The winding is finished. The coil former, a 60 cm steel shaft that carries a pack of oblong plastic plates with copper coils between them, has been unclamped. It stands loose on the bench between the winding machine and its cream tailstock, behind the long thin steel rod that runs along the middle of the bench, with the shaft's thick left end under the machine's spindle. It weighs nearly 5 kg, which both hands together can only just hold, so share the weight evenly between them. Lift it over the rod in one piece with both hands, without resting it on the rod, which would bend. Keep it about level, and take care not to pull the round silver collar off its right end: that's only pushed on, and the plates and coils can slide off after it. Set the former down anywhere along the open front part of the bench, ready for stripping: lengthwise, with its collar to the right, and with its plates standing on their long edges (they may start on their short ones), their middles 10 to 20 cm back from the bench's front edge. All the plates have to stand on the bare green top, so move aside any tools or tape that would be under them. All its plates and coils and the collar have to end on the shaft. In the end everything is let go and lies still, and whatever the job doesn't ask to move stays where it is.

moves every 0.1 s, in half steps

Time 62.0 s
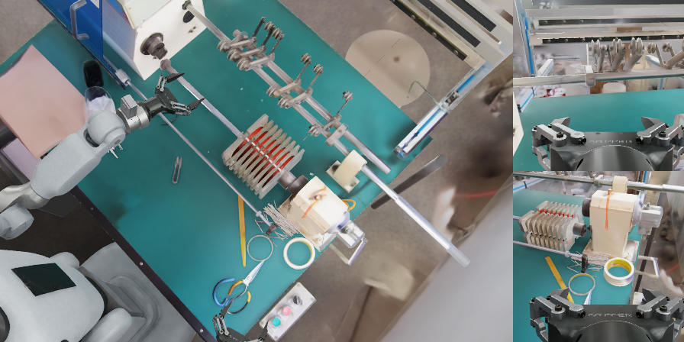C576 R496802236538557573589499455102e393764133 L456803395577528557560499420102e330798292

R502502509498498497500 L502502499504502502500
R503504518498496494500 L500504497505504504500
R507506542496490488500 L501512492510510507494
R513510558492486483500e569504479 L503516490517516512494e455482541
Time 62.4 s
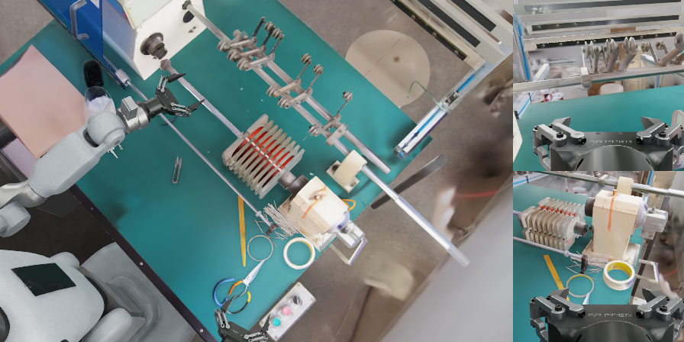C576 R497804242539557573591491458102e397765132 L457804394579527555555506417099e328797295

R512512570490484480495e586506478 L503522488519518516490e453478547
R508516571487482480495 L503518488521518514493
R505510556492486486500 L504514489514514509500
R509510556494486485495 L501516492516514511494
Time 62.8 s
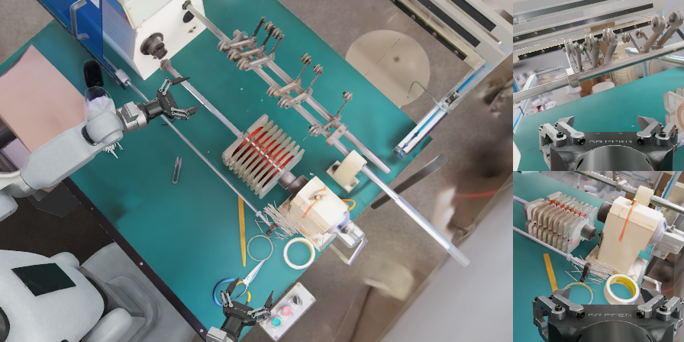C576 R499807254539557573592476469097e413768130 L458807391583527549544521413090e320793302

R513516565490486480500 L504516489520518513495
R509512556492488483500 L504514492516514511500
R507510557494486485500 L504514492516514511493
R512514563491484482500 L504516489520516513494
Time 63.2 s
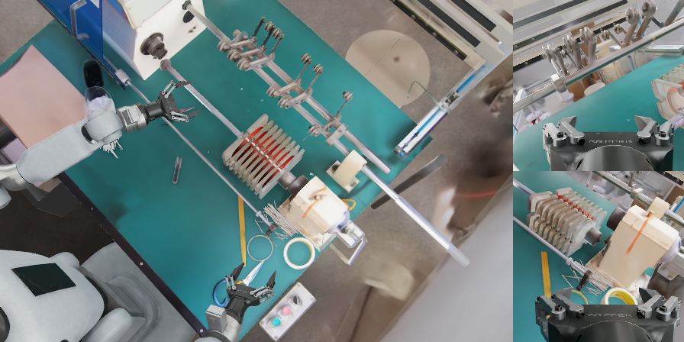C576 R502810265539556573590462480094e426772133 L459810389586528543532536412083e317790307

R511510554491488484500 L501514494516512511495
R511512554491488484495 L503514490514514509493
R513514565490484480495 L504516489518518511494
R512512553491488484500 L502516493516514511500
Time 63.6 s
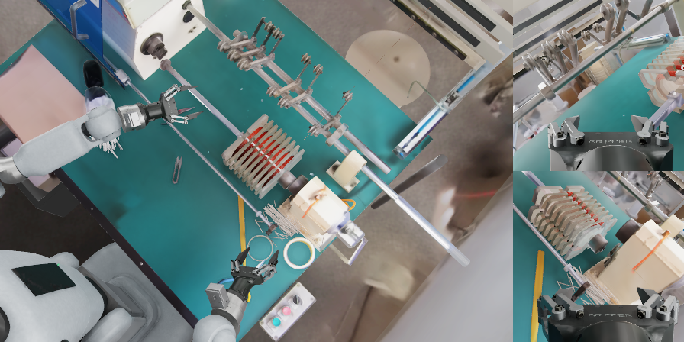C576 R504813277540556573586450492090e440775139 L460813386588530537519548415075e314787312

R511512554491488484495 L501514492516514511493
R513514565490484480500 L503514488520516513494
R512512553494488485500 L502514493516512511500
R512512553492488486500 L506514491516514511494
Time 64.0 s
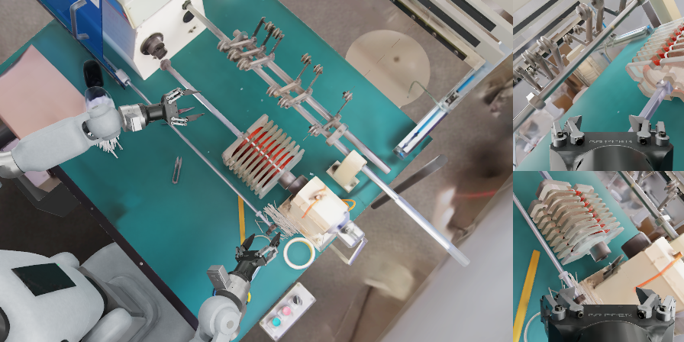C576 R506815287540556573580440503086e450778146 L461816384589533531506559420069e313784316

R512516563490484480500 L503516490520518513494
R512510553492488483500e525524551 L501512494516514511500
R511514554491488484495e518526554 L502514493516514511493
R512514566490486483495 L504516489518516511494
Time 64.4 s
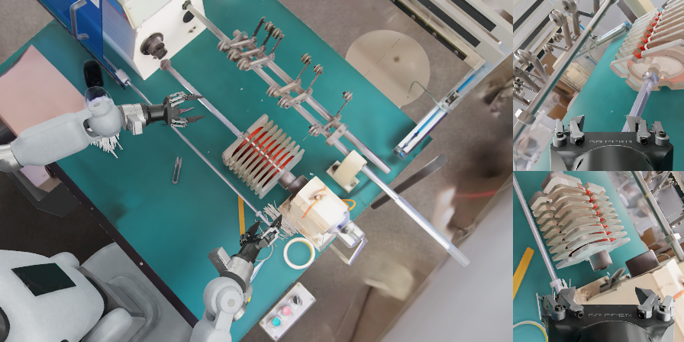C576 R509818299540555573570430515084e457782156 L461818381590537525492569428061e312781320

R511512554492488486500 L501514494516512511500
R511514554492488483500 L501516492516514511494
R512520563490484480500e518520561 L504516489520518513494
R509516553492488486500e507520552 L502516493516514511500
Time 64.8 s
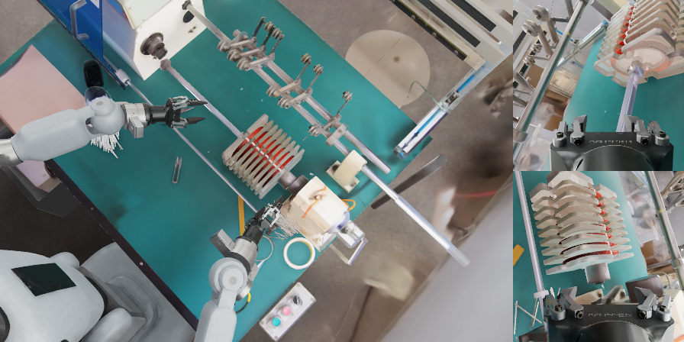C576 R512821310540555574558423526082e463784167 L462822379589541520479576439054e313778324

R512522543493490488495 L509520496514512509500
R513528540491488484495 L512528499516514511500
R512530536492490486500 L512528499514514509500
R506516521495494494500e495510524 L507516502508506507500
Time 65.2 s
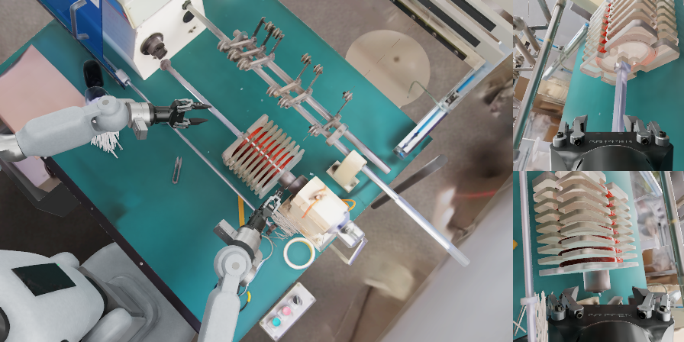C576 R514826317540554574548419534077e465786174 L464826378588545517469580449053e316777327

R505518514495496494500e490512517 L508518501506504505500
R507520512497496492500 L513518500508508504500
R504522512496494495500 L511522502506506505500
R506516511496496495500 L509518506506504505500
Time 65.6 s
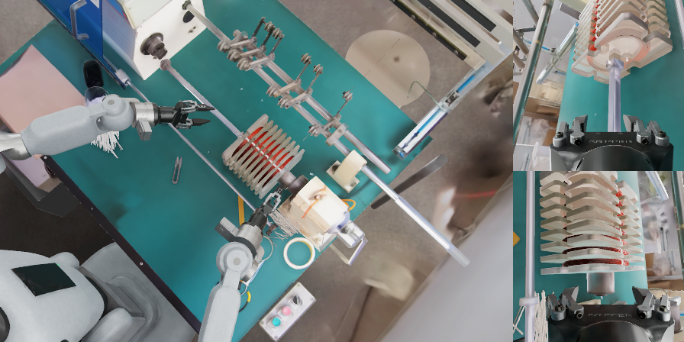C576 R515830319540555574543418537077e465787176 L466830379587547515464582455053e319777328

R506512508498496494500 L508514501505504504500
R500510507 L506510501
R504510505498498497500 L504510502501502502500
R505508506 L507510502504504502500
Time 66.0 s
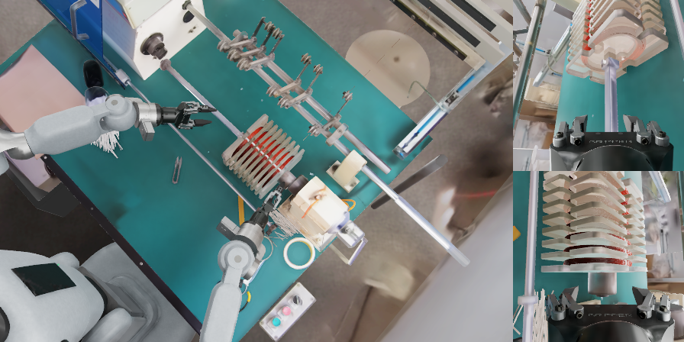C576 R516832320540555574540417539077e466787177 L467832379586548514461582458053e321777329

R503510508498498497500 L507510502504504502500
R502508506 L506508501
R500504503 L504504502
hold
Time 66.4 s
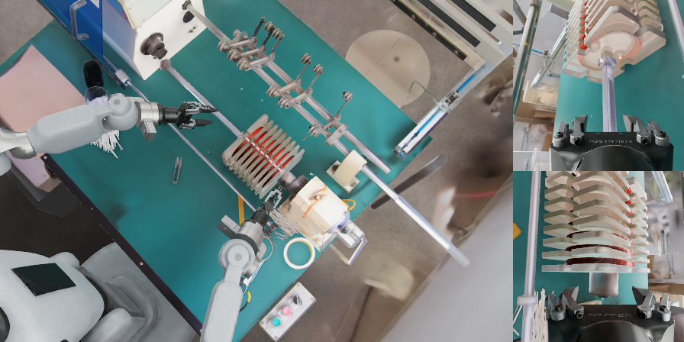C576 R516833321540555573539417540077e466787178 L468833379586549514460582459053e322777329

hold
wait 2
R502504503502498499500 L503504498504500499493
R505506506502498496500 L506506498506500498493
R511514512505500494494 L512516493504500495489
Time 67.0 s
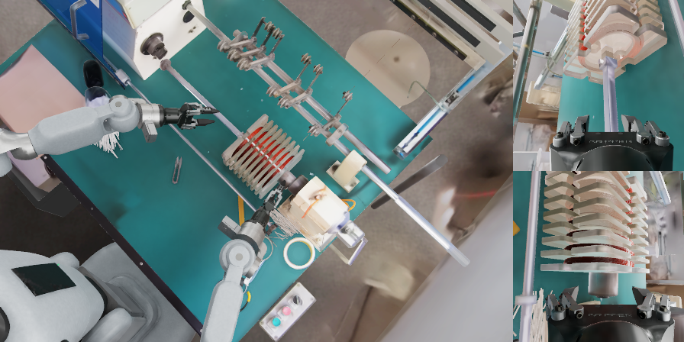C576 R518834322541552575537416539076e465787179 L470834379587547515462584462046e323778328

R513518518510500490494 L516520495507498492492
R519528518510502490492 L520526497507498492492
R519534518508502491495 L524524499507498492495
R518530521507500492500 L528520507508498494500
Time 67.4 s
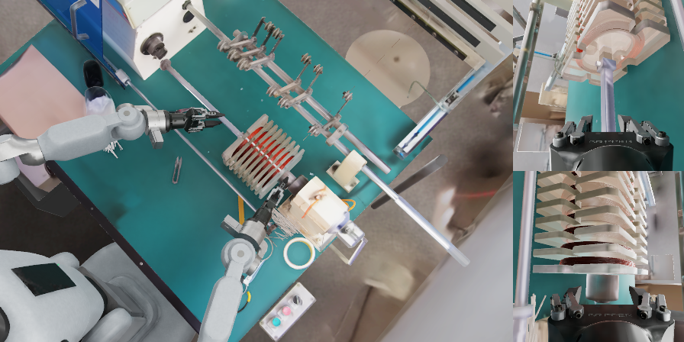C576 R521838327545543578530410532068e463789182 L475837378590540519467588466037e327781326

R522522523507500492500 L529516509508500494500
R515512514 L515510506
R510512513502500499500 L510512507503498498500
R510508517503500498500 L516510508504498495500
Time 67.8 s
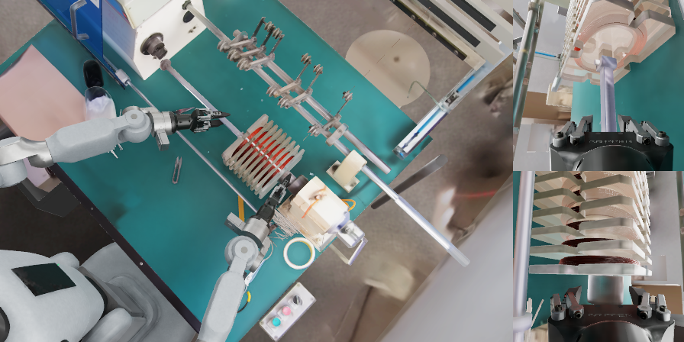C576 R524841330546539580527408529068e462790186 L479839379591536520471591470037e332783325

R513508518503502498500 L518512504502500496500
R507506510 L506510505
R506504508500500497500 L506506505502500499500
R507502510 L510504503503500498500
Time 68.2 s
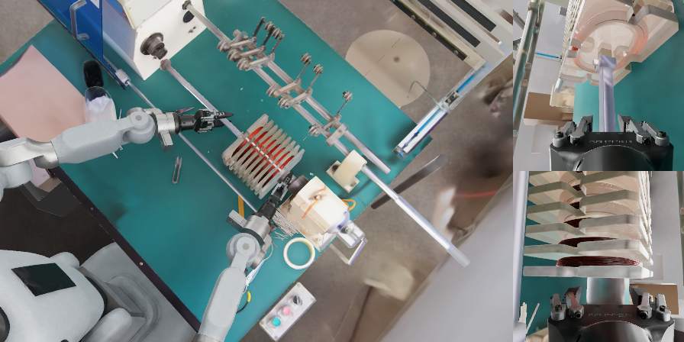C576 R526842332547538580526408528068e462791189 L482840380592534521473592471037e335783325

R507504510503500498500 L511506504
R507502510 L509506506503500498500
R504506505 L505502504
R505500506 L503508500
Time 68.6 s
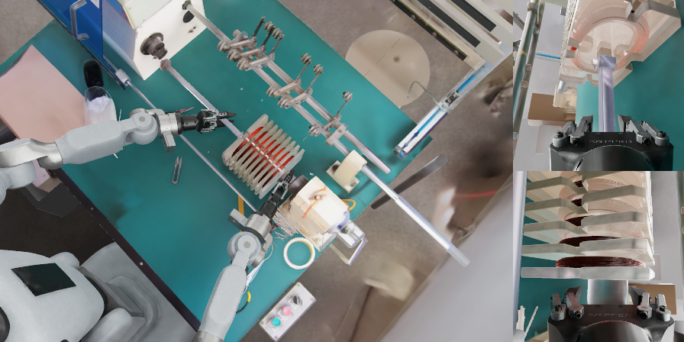C576 R527843334547536580525407527068e462791191 L483841381592532521474593473037e338784325

R504500509502500499500 L507504502502500499500
R504500505502500499460 L506502501502500499463
R501502502500500500460 L501502502500498500463
R500500500500500500460 L498502501500498500475
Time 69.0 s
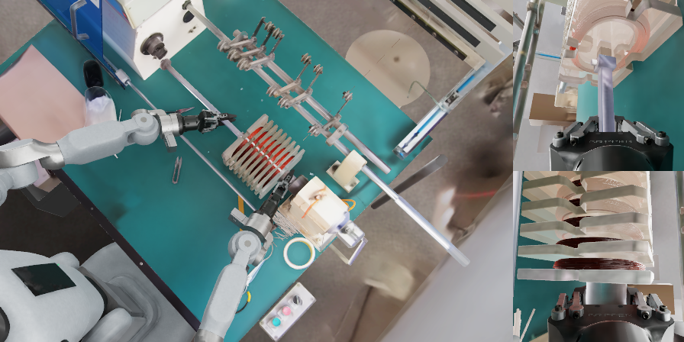C576 R527843335547535581525407526052e462791192 L484841381592531522475593473020e339784324

R500502500500500500460 L498502501500500500481
R500502500500500500460 L498502501500500500481
R500502500500500500460 L498502501500500500481
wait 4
R497492500500500497490 L496496498
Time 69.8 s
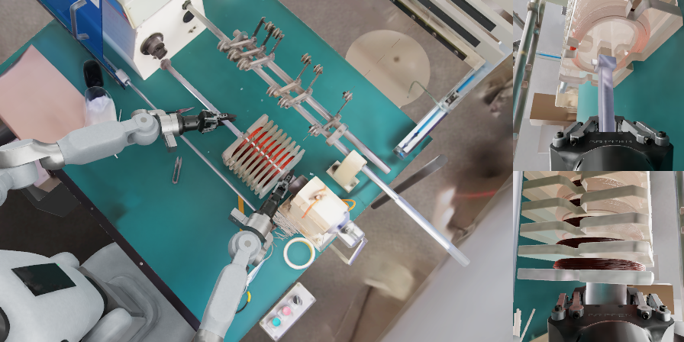C576 R527843335548535581524407526052e462791192 L484841381592531522475593473020e338784324

R493484500 L495488496
R490478500505500496490 L495482496
R490470503506498495490 L495476496
R494474505505498496490 L499478498
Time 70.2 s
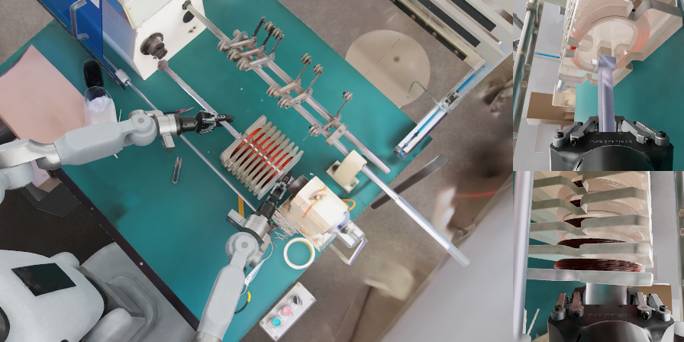C576 R525843334548534581523406526052e461791191 L482841380592533522473592473020e336784324

R498474507 L506478501
R502474509 L508478501
R502474509 L507478502
R502474509 L507478502
R502474509 L507478502
R502476509 L508480501
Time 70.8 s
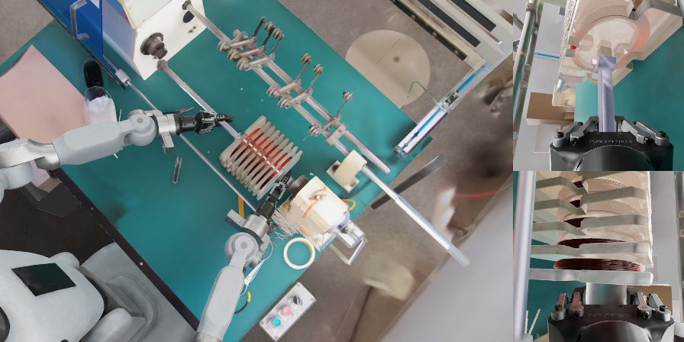C576 R525842334548534581523406526052e461791190 L482841380592533522473592473020e335784324

R503478508 L508482501
R503478508 L508482501
R503480508 L508484501
R503482508 L508484501
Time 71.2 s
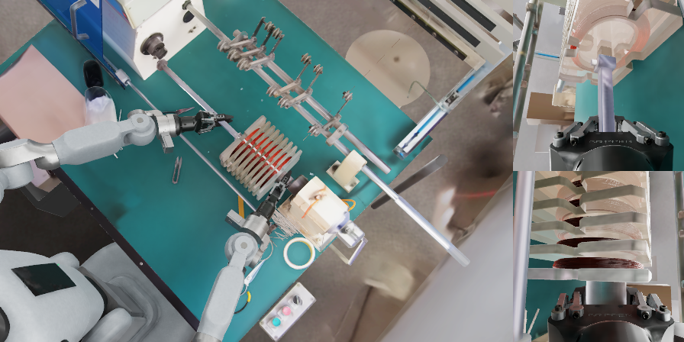C576 R525842334548534581523406526052e461791190 L482841380592533522473592473020e335784324

R502484506 L508484501
R502484506 L508486501
R502484506 L507486502
R502486506 L506488501
R502486506 L506490501
R502488506 L504492499
R502488506 L503492500
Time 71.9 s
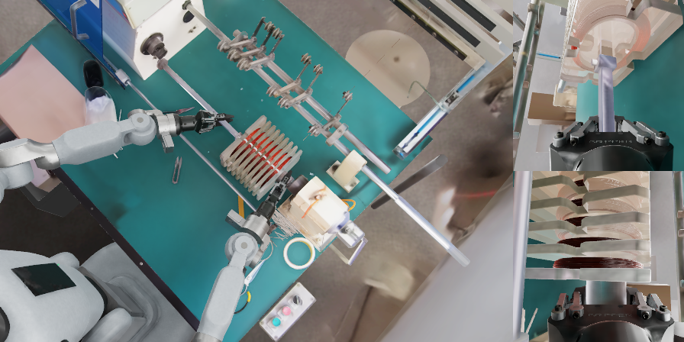C576 R525842334548534581523406526052e461791190 L482840380592533522474593473020e335784324

R499488506 L503494500
R499490506 L503496500
R499490506 L503496500
R499492506
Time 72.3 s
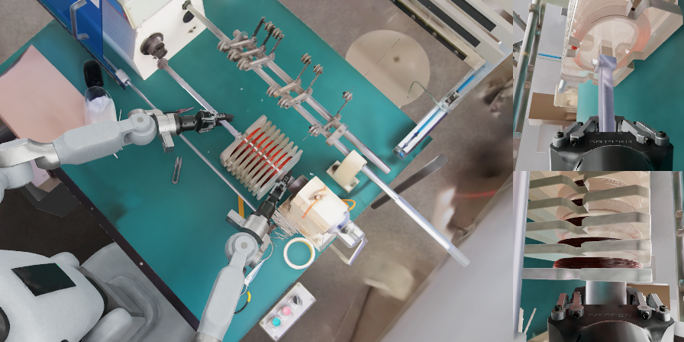C576 R526841334548533581522406526052e461791190 L482840380592532522474593473019e335784325

R499492506
R499492506
R499492506
R499492506
R498494504
R498494504
R498496504
R498496504
R498496504
R498496504
R498496504
R498496504
R498496504
R498496504
R498492504 L499498498
R497490502 L499496498
R494480502500500497490 L496490498497500500490
R491476502499498496490 L492486496
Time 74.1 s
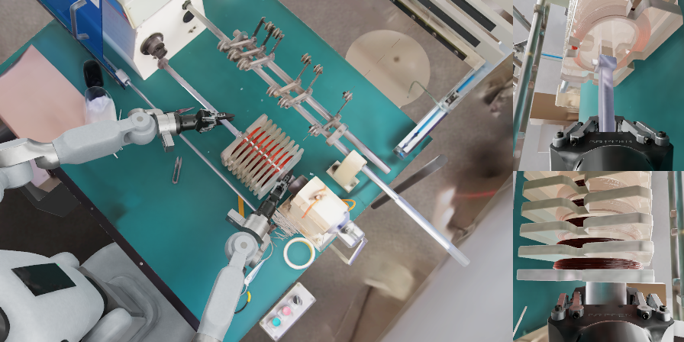C576 R526838334549532581521405525052e462791189 L483837380592531522475593472019e335783325

R487472502 L489482496497500500490
R486474501499498496490 L487484492496500501490
R483472498 L486482491494500502490
R482470496499498498490 L486478491495500504490
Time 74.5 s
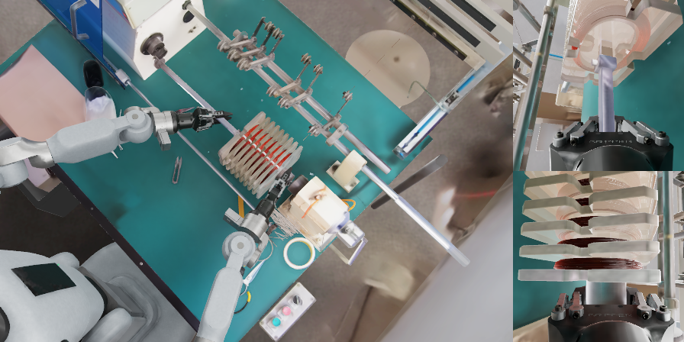C576 R525831334550531581518405525052e463790187 L481833379592532521475592469019e331783325

R482468493 L485474486494500505490
R481464492499496498490 L484470485492500506490
R479464488 L481468482493500508490
R479464486497498502490 L479466478493500508490
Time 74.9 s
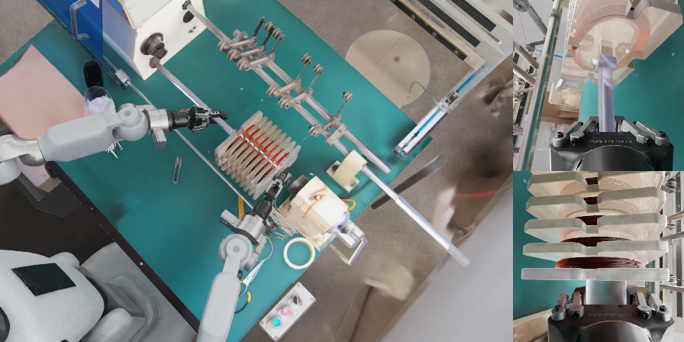C576 R522824332549531582517405526052e464789183 L478827377591537520472589464019e326781326

R472468479496498505490 L474466472496500505490
R467470472498498507490 L469466468
R457478462496500508490 L461468457503502500490
R452484456496500508490 L454470452507502500490
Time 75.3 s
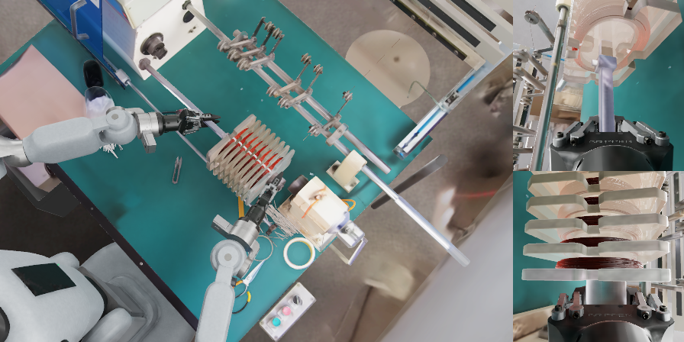C576 R516818325547535581521406528052e464787176 L471819370590538520471589464019e317779325

R446490451496500508490 L451478447509502498490
R443494447496500508490 L449482445508502497490
R458498464496498505490e471502464 L464492462
R458504464495498506490e465506466 L463496463504500499490
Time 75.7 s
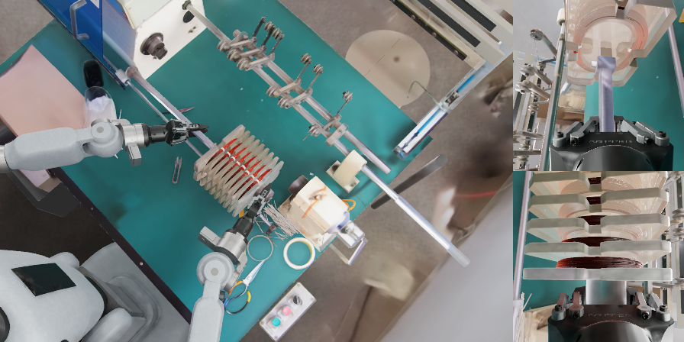C576 R507816316546539580525408531052e461786167 L463816362591535522473590467018e306776323

R451506454496500508490 L454496455508500497490
R449508455496500505490 L455502456507502500490
R450512453494500505490 L455506453506502501490
R446508451495500506490e455496456 L451502451506502498490
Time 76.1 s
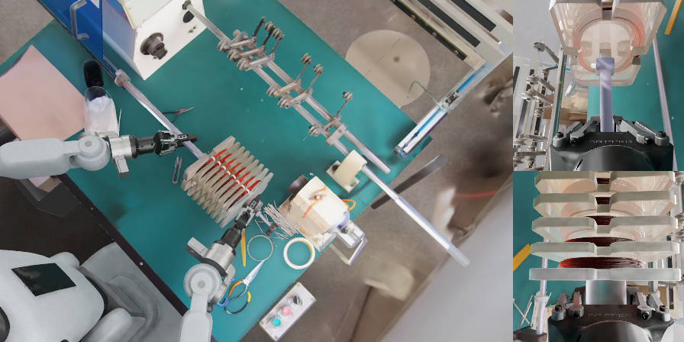C576 R499816308545542579528410533052e456784159 L455816353592532523475592471016e297772319

R449508455496500505490e447500459 L455502456
R448512454495500506490 L452504456507502500490
R443512447495500506490 L449504451509502498490
R450510453496500505490e450490460 L454506455
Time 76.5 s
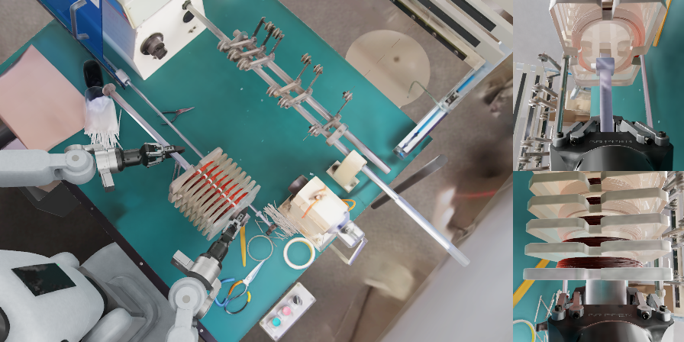C576 R489817299544545577531411534052e448783151 L446815344593529523477594474016e289767316

R450518453495500506490e439494461 L455512456504502499490
R446520451495502506490 L451514454506502498490
R456522461495500506490 L460518463
R456532461495500506490 L461526464
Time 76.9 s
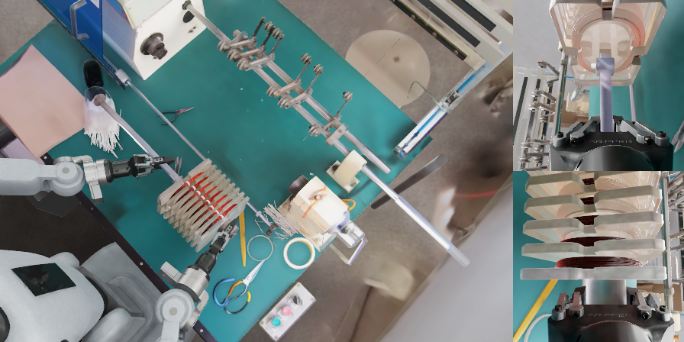C576 R481819291543548576534413536052e439781144 L439817337593528523478594475016e283763314

R451534454495500504490e435484466 L456530458506502501490
R462530466495500504490e435494476 L466526468
R458540464493502508490 L463536467
R452540459495500506490 L457536462
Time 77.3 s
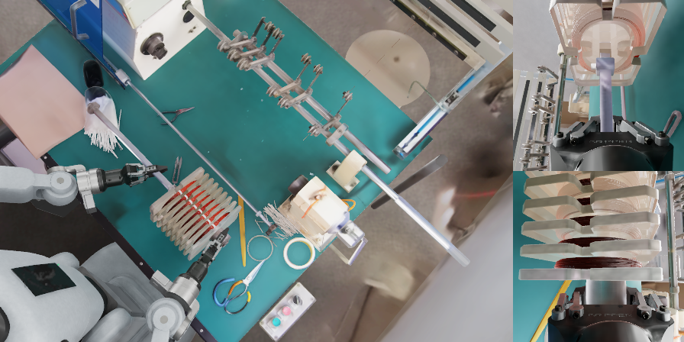C576 R475823284544549575535414536052e429778139 L433821331594526523480595477016e280762311

R444552452493500508490 L451550457502504503490
R444560452492500509490e440476473 L452556459502504503490
R454556462494498505490e440482483 L461554467
R463558467495500504490 L466556471
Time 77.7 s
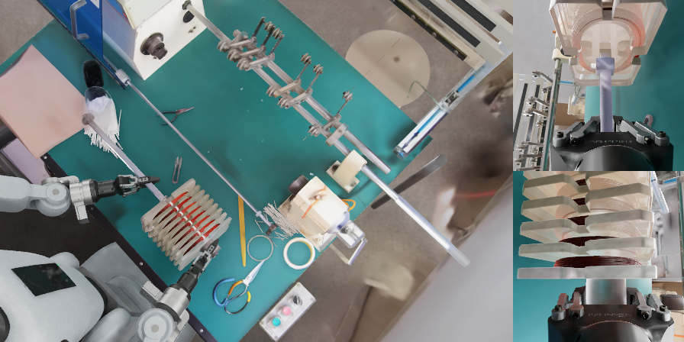C576 R468830278543551574536415538052e421774135 L427828324594525523480595477016e278761308

R468558474495500504490 L469554475
R471556477496500505490 L473552480
R477542482495498504490 L479538486
R479538486495498504490 L483534488
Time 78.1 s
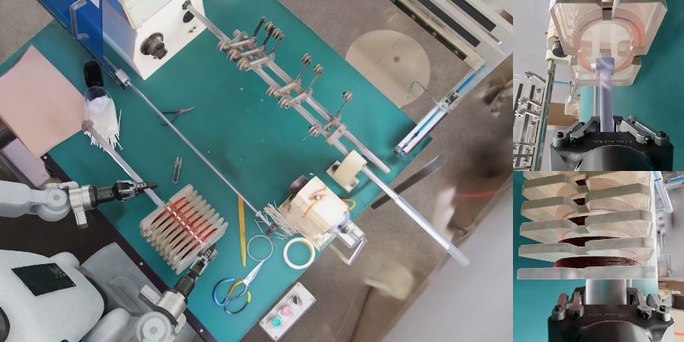C576 R466837275543552574537415538052e418773134 L424834322594525523480595477016e278763306

R480536487e477498499 L484532489
R480534487e477498499 L484532489
R480534487495500504490 L484530489502502506490
R483536488495498504490 L486532491502502506490
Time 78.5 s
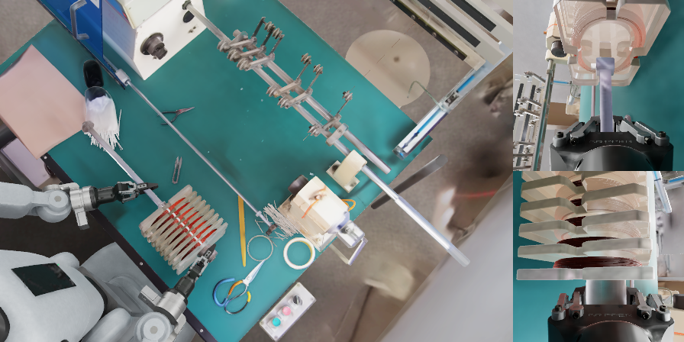C576 R466839275544551574536415537052e415774135 L424836322594524523481596478016e278765305

R480538487495498506490 L486534491502502506490
R482538489494498505490 L486534491501502504490
R483536490495498504490 L484534489499502506490
R482534489495500504490 L482534489500502507490
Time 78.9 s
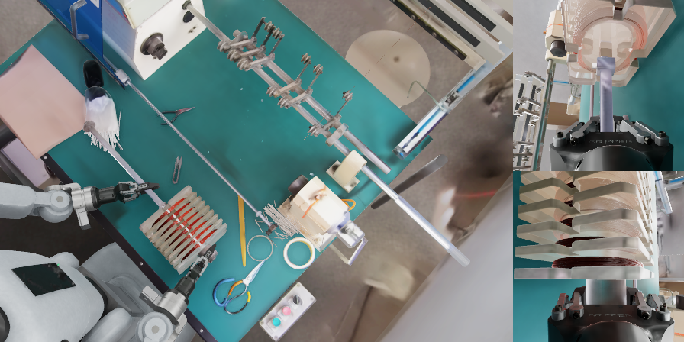C576 R466841275544551574536415537052e415774135 L424838322594523523482596478016e279766304

R480534487494500505490 L483534488500502507490
R480532487494498505490 L483532488500502507490
R483530488494498505490 L483530488499502508490
R483528488494498505490 L482528486500502507490
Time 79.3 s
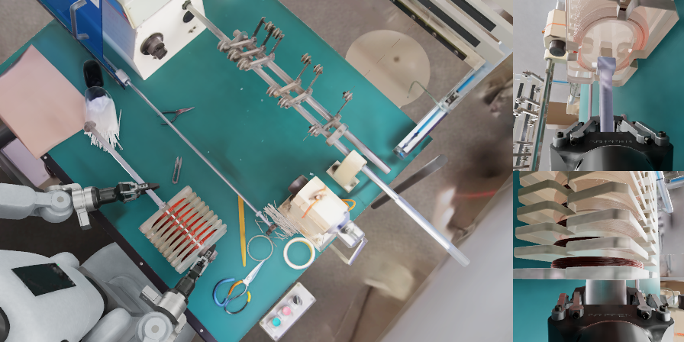C576 R465842275544551574536415538052e415774135 L424839322594524523481596478017e280766304

R483526488494498505490 L482528486500504507490
R483526488494498505490 L482526486500504507490
R483526488496498505490 L483526488500502507490
R484520489 L486522491499502506490
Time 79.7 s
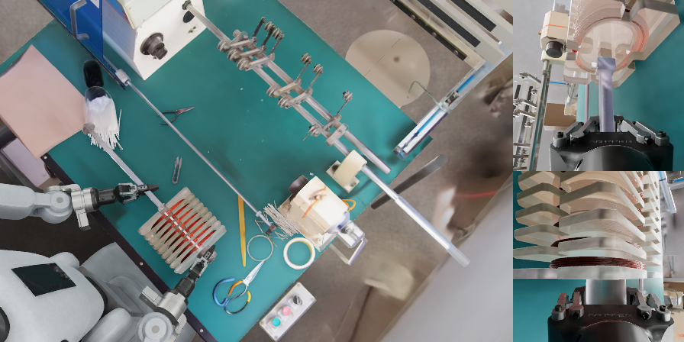C576 R465843274543552574537415538052e415774135 L423840321594525522480596479018e279766304

R490514493 L491514494
R491512494 L491514494
R491510494 L492514496
R492510496 L492512496
R494510495 L493512498
R495508496 L493512498
R495508496 L493512498
R495508496 L493510498
R496508498 L496510498
R496508498 L496510498
R496508498 L496510498
R496506498 L496510498
R498506497 L496508498
R498506497 L496508498
R496506498 L496508498
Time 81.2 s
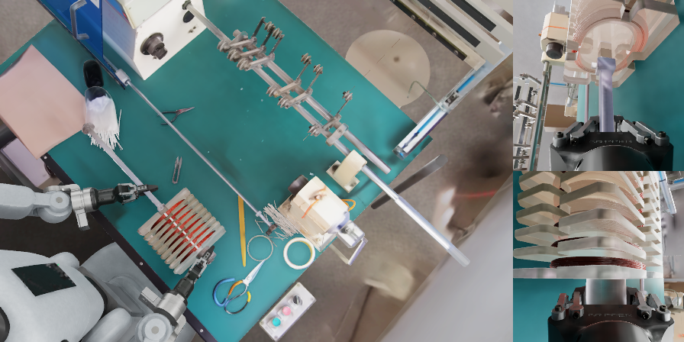C576 R464843274542552574537415538052e415774135 L423840321594525522480596479018e279766304

R498506497 L496508498
R498506497 L496508498
R498506497 L496508498
R498506497 L496508498
R498506497 L496508498
R498506497497500500526 L496508498500500503525
R498506497497500500526 L496508498500500503525
R500504497498502501522 L497504500500500503520
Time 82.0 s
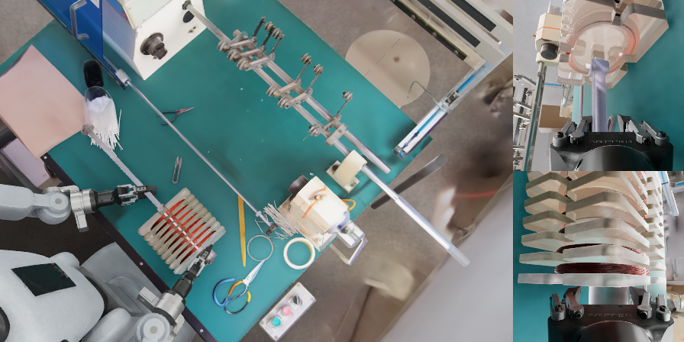C576 R462844274541553574538416539072e415774135 L422843320594527521477595478039e279766304

R510500497499502498507 L504492509502498499505
R510500497 L507488510
R509500498 L506490505
R506500498 L505492504
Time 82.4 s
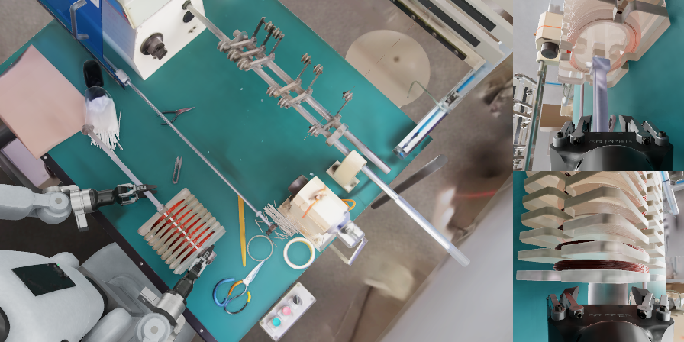C576 R463844274542553574538416539076e415774135 L422842320594527522478595478041e279765304

R504498492 L496494501
R503496488 L489494498
R505490474 L468494491
R507484462 L454490489
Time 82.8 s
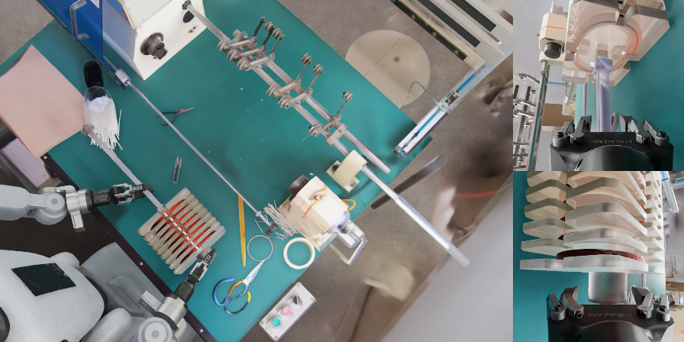C576 R464843270542553573537416539076e415771132 L418840320594526522479595478041e277762304

R510478453 L448490487
R509476456 L450488487
R508478464 L459490488
R505480474 L468492491
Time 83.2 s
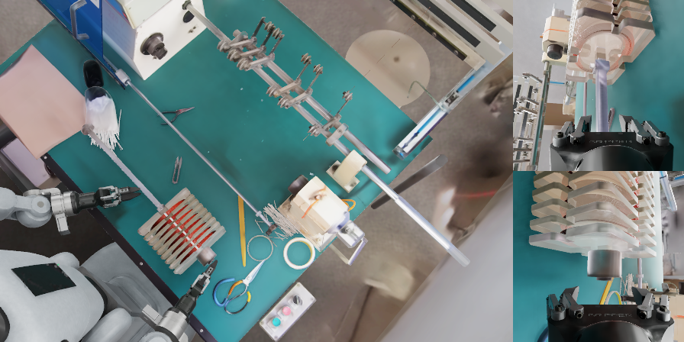C576 R466839262542553573537416540076e417763126 L409838317594526522478595478041e272755306

R504480479 L475494493
R505482484 L479496496
R505484486 L482496496
R503488490 L485496496
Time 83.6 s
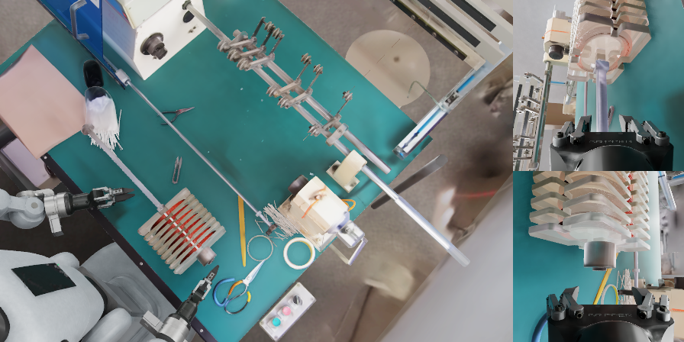C576 R468836258542553573537416540076e417759123 L405837316594526522478595478041e271752307

R500490493 L490498497
R500492493 L492500499
R502490493 L490498500
R502490493 L489498498
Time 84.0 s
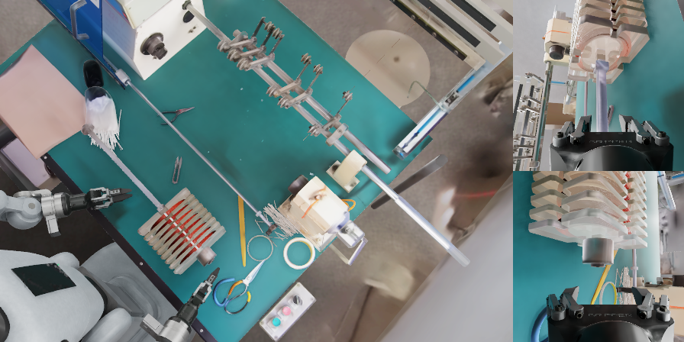C576 R468835257542553573537416540076e418756122 L403837316594526522478595478041e270750307

R501490494 L490498497
R500494497 L493500498
R500496500
hold
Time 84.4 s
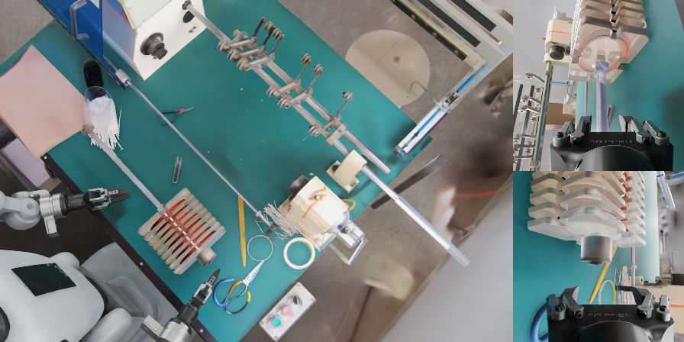C576 R469834256542553573537416540076e418755121 L403836316594526522478595478041e270750307

hold
hold
hold
hold
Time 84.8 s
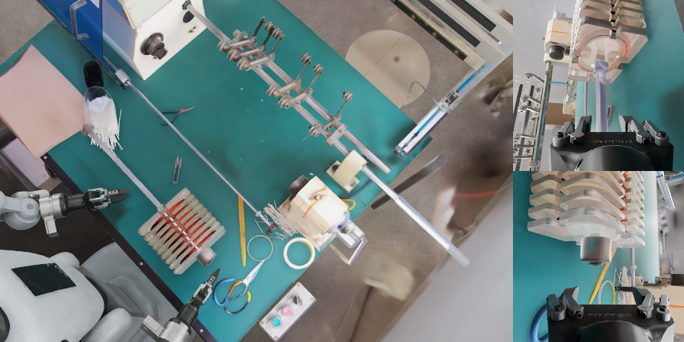C576 R469834256542553573537416540076e418755121 L402836316594526522478595478041e270750307

hold
hold
hold
hold
